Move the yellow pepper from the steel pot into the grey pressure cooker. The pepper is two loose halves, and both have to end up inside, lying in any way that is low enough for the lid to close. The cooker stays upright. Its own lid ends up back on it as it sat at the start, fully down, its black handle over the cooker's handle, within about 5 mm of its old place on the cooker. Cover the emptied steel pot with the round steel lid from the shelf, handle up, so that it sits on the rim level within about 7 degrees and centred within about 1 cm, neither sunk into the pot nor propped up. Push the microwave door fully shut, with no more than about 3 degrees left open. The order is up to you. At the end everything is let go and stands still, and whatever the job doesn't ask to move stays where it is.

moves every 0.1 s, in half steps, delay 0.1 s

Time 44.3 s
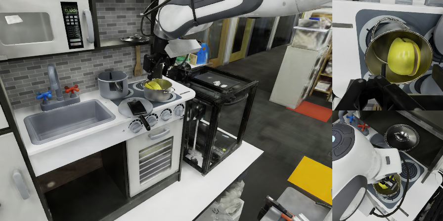C530 R495575443483596521426501433071e594504346

R497506512
R499508508
R499512506
R499514506
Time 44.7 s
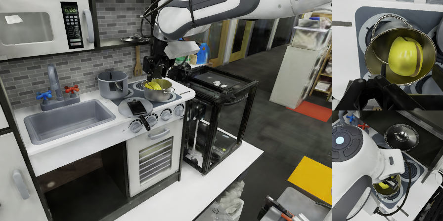C530 R494576443483596520426501432071e594505348

R499512506
R499508506
R499502506
R499500506
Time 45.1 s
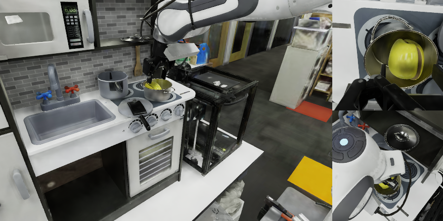C530 R494578443483597519426500432071e593505349

R499498506
R499498506
R499498506
R499498506
R499498506
R498498504
hold
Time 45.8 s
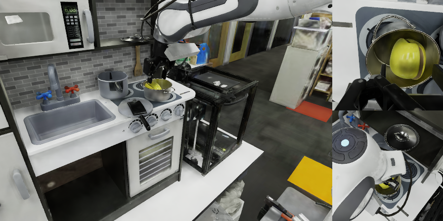C530 R495578444483596520427501432071e593506349

hold
hold
hold
hold
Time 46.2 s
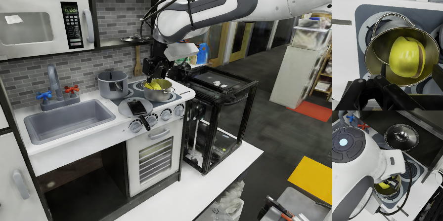C530 R494578444483596521427501431071e593506349

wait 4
R502512500
R500522502496500498500
R500532502
R496536504494500499500
R495540505492500499500
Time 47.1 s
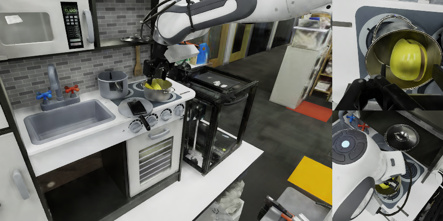C530 R494580444483597520427502431071e593506349

R493542509492500499500
R493542511492500499500
R490542513492500499500
R488536513494500501500
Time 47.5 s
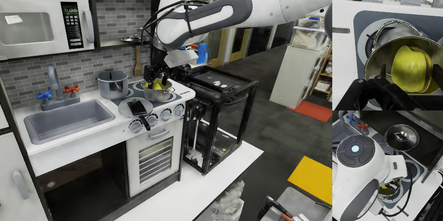C530 R495586445485597517427500432071e592507351

R486532512494500501500
R487522511
R487512511
R487504509498500502460
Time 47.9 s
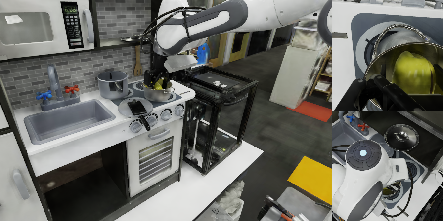C530 R495591445485598515427499432071e591508353

R487500509498500502460
R487500509498500502460
R487500509498500502460
R490510503496500500460
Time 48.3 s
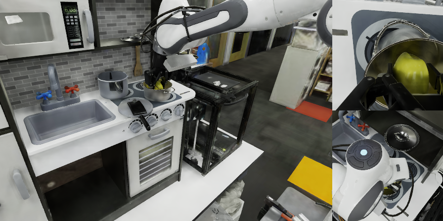C530 R495589446485598516427499432051e591509354

R492514501496500500460
R492514501496500500460
R492514501496500500460
R492514501
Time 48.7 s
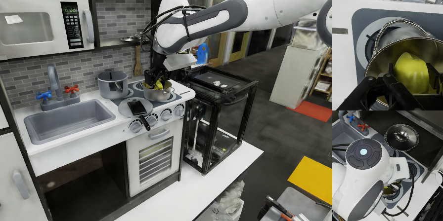C530 R495589446485598516427499432051e591509354

R492514501
R492514499
R494514499
R498486496500500500490
R503458494504500502490
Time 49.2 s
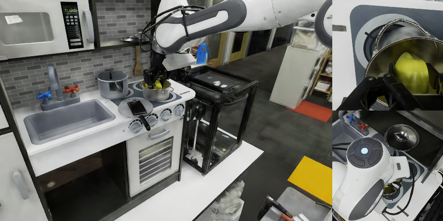C530 R493589447484597516427499432051e591509354

R503430492510500503490
R501402492513500506490
R484376484522502515490
R465362476527504523490
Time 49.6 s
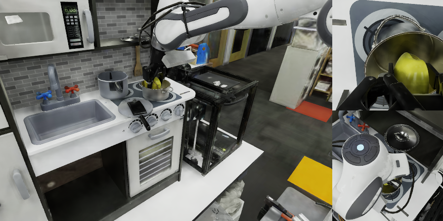C530 R492584447482597519427500432051e591508352

R445380467531506528490
R434410458531508530490
R450444460525508525490
R448464466527508523490
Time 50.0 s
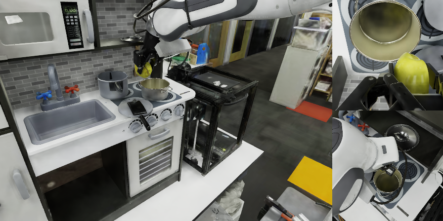C530 R480567444468589533426499432050e592505346

R443470471530508522490
R449472474528508519490
R446474478524506519490
R449476488520504518490
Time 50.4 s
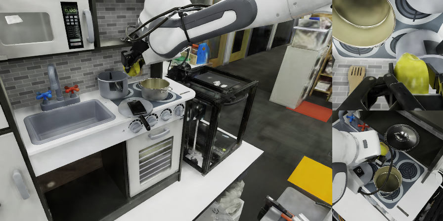C530 R470566441462582544425501434050e591505344

R454478499518504516490
R470482502513504512490
R473482505511504511490
R473478507509502511490
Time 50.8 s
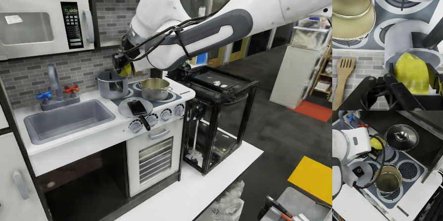C530 R463567439458576550424501435050e588506345

R473474509509502511490
R473472511507502509490
R475472511507502509490
R477472511507502509490
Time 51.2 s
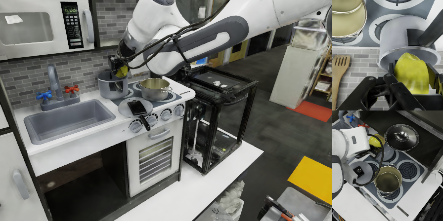C530 R459567440456574552424501435050e587507346

R477472509507502509490
R477474509507502509490
R483472508507502509490
R489472507505502507490
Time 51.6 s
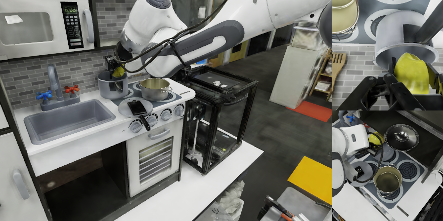C530 R457567440455572553424501435050e585508347

R495470507503502506490
R497470508503502506490
R499470506503502506490
R499470506503502506490
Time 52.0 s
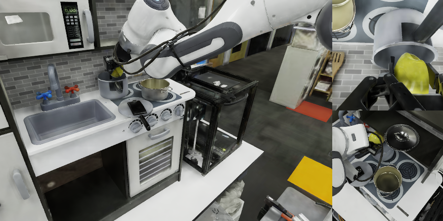C530 R455567441455572553424501435050e584508348

R500472504503502506490
R500472504504502504490
R500472504504502504490
R500472504504502504490
R499472506504502504490
R499472506504502504490
R500474504
R502480502
R502482502
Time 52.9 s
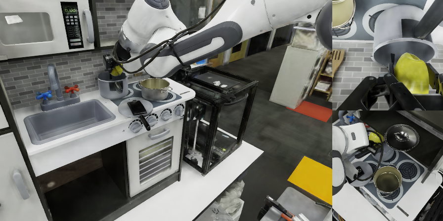C530 R455566441455571554424501435050e584508348

R502482502
R502482502
R502482502
R502482502
R502484502
R504488500
R504492498
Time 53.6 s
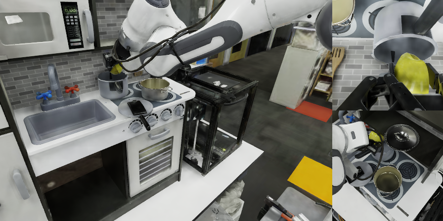C530 R455564441454570555424501435050e584508347

R504494498
R504496498
R504496498
R504496496
R504496496
R504496496
R504496496
R504496496
R504496496
R504496496
R504498496
R504500498
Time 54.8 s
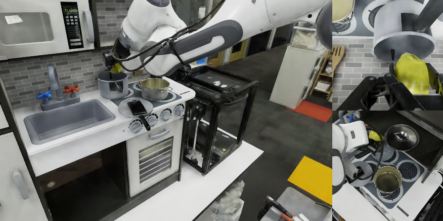C530 R455563442454570555424500435050e584508347

R504502498
R504504498
R504504498
R490518515504500504490
R476534533509500507490
R469556539502500502490
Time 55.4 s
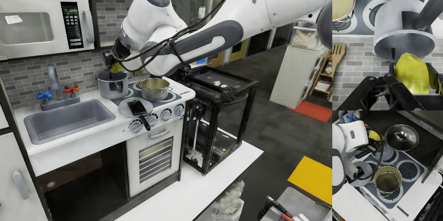C530 R455563442453568556423501436050e584509348

R463574538491498495490
R462576532481498488490
R462572530474498481490
R467560520472498479490
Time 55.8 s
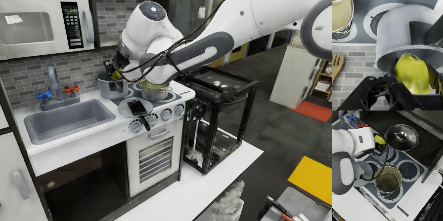C530 R453573446456571555423501437050e581512352

R470548515474496481490
R474532513481496488490
R478522512487496492490
R483514508490496497514
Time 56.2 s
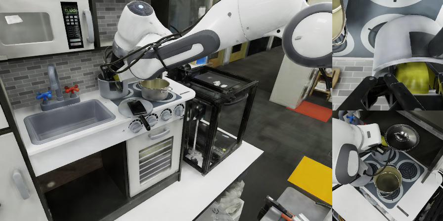C530 R451580448463580548422502437050e576517356

R485510504490496497513
R488508503492496497513
R490508503492496497506
R490508503492496499500
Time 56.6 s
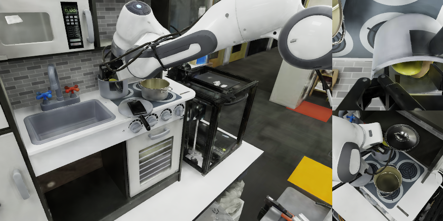C530 R451580448464580547422502437062e575518357

R490510501492496499500
R490510501492496499500
R490510501492496497500
R490510501492496497500
R492510503492496497500
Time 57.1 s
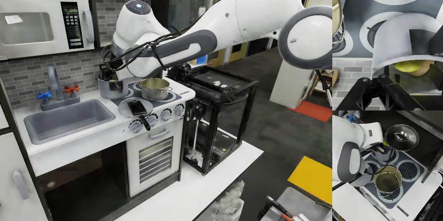C530 R451580448464580547422502437062e575518357

R490512503492494499500
R496478496505494509500
R501446490518494518500
R527422461523498523480
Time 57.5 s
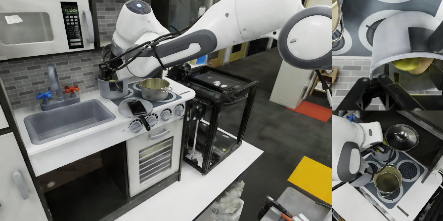C530 R449578448461579548423501436062e576517356

R561414431522502519480
R579442409517504512484
R589468398511506507494
R589494398509508505500
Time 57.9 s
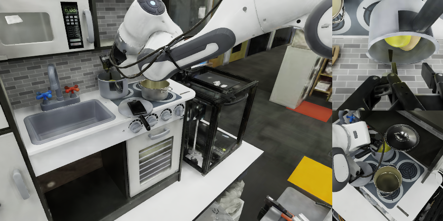C530 R454564440452566558423501436043e584509347

R572508422504506504500
R567512425504506504500
R565510425505506505500
R566508417507506505500
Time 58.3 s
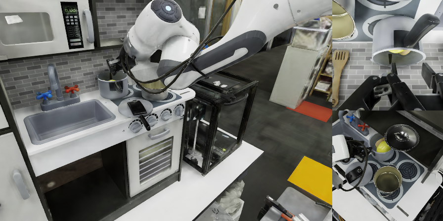C530 R462565429453563562421501439043e592502336

R555506430504504504500
R557502428504504504500
R559500426505506505500
R562500421507506507500
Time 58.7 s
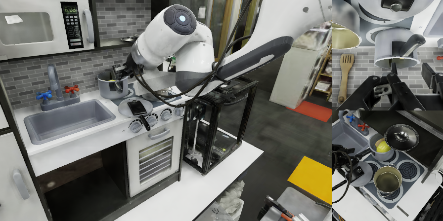C530 R468565420452560564420500440043e598499329

R552502434505504505500
R553502430505506505500
R555502426507506505500
R558504418507506505500
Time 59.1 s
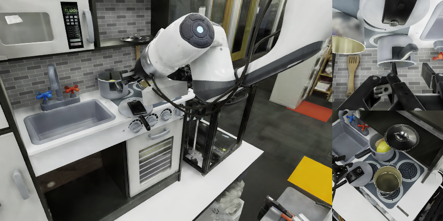C530 R475565410452556567418499442043e605497321

R550502433508506503500
R550514435508508501500
R550526435508512499500
R551538429506514499500
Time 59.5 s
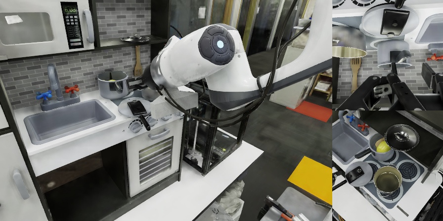C530 R482566399451553569418498443043e611497313

R541530444506512499500
R535542458506512499500
R527548473506514499500
R520556480504514498500
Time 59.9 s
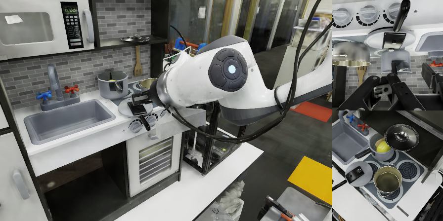C530 R488574390455552572414498448043e615497307

R514554484504512498500
R505536493504508498500
R497528506504508496500
R490524517502508496500
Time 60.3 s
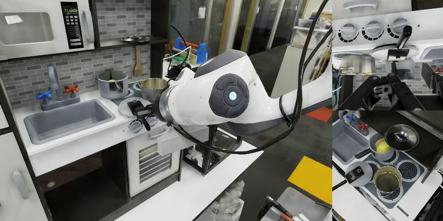C530 R490580387458552574412498452043e615497306

R485522520502508496500
R481522522502506498500
R477518521
R473514523502504498500
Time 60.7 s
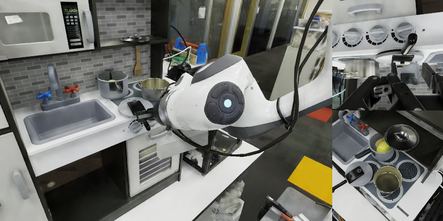C530 R491583389460552576411498454043e613497308

R473512523
R473510523502504498500
R476508519
R476504515
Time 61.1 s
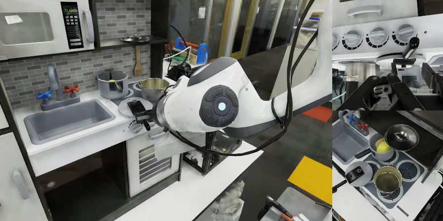C530 R490586391461552576410498455043e611497310

R478500512
R478498512
R480498512
R482498512
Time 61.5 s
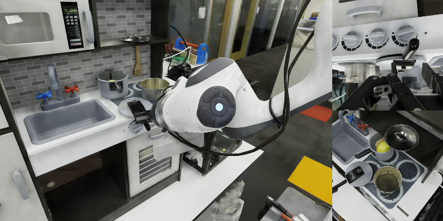C530 R490586391462552576410498456043e610497311

R483498510
R483498510
R483498510
R483498510
R483498510
R483500508
R487500507
R491502505
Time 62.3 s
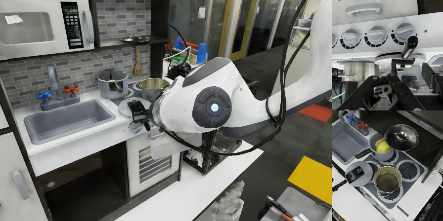C530 R488586392462552577410499456043e609497312

R496500504
hold
hold
hold
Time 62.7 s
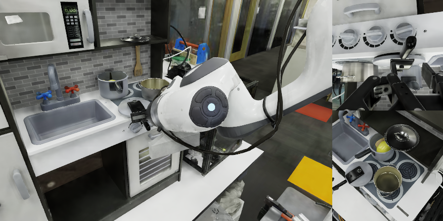C530 R487586392462552577410499456043e607497313

hold
R499514510498502498500
R496528520494502497500
R491538525493504495500
R487540527493504495500
R485532520494502497500
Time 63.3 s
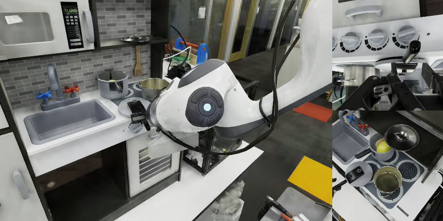C530 R487590395465554576409500458043e605497315

R488522515
R493512509
R495504505
R498500502500500500460
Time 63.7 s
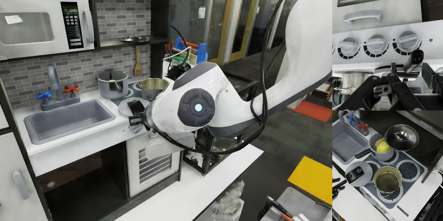C530 R486593397465555576409500458043e603497318

R500500500500500500460
R500500500500500500461
R500500500500500500472
R500500500500500500482
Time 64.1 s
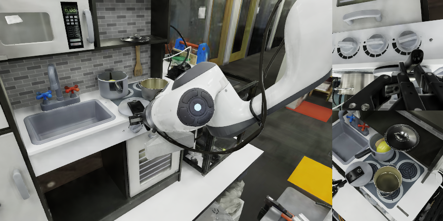C530 R486592397465555576409500458014e602497318

R500500500500500500486
R500500500500500500486
R500500500500500500486
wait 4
R516480488
R529458477498500500490
R555428458494500497490
R582404439493498495490
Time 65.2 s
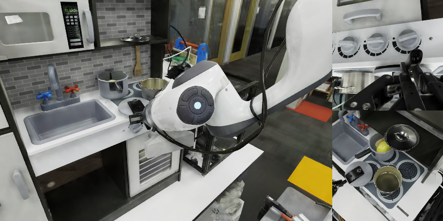C530 R486591397466556576409500459014e604497317

R575374444495500495490
R560354455498502498490
R523378489
R494414517
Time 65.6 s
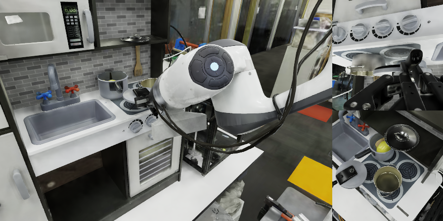C530 R493570391468558575408500461014e615497307

R473448537
R453478555498500498490
R438496565
R427504574
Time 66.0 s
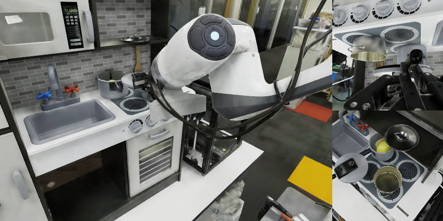C530 R490564395468557576408500461014e616497307

R420506579
R418504581
R416502581
R416500579502498500490
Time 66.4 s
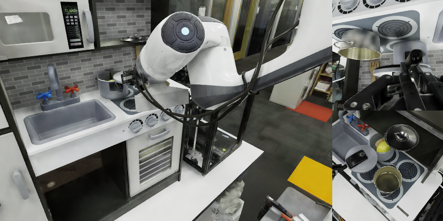C530 R480565406469558575408500461014e606497317

R416498579
R421496573
R439496557
R446496550
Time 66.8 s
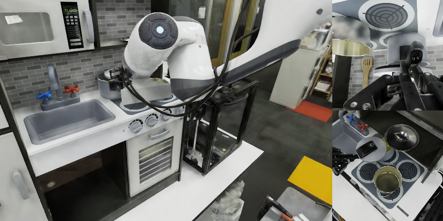C530 R469566417468558575408500461014e595500328

R455494543
R459494539
R466492534
R472496531
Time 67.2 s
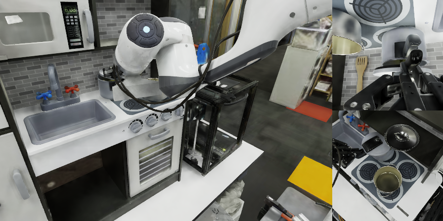C530 R463567423468558575408499462014e590502334

R479496526
R481496522
R484496520
R484496520
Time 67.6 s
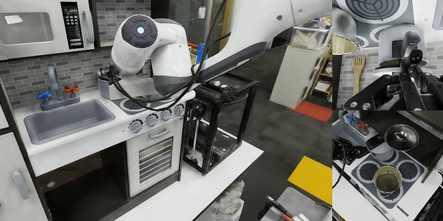C530 R461568425468558575408499462014e588503336

R485496520
R488494515
R493492511
R495490505
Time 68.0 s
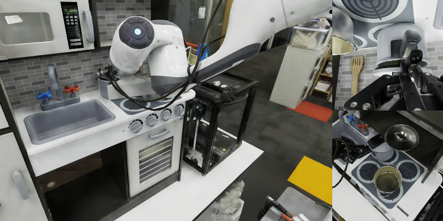C530 R459569427468558575408499462014e586504338

R498488504
R498488504
R498488504
R500490502
R500490502
R500490502
R500490502
R500490502
R500490502
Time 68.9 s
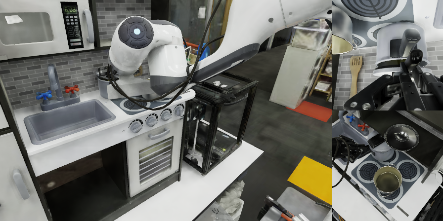C530 R459569428468558575408500461014e586505339

R500494502
R502496500
hold
hold
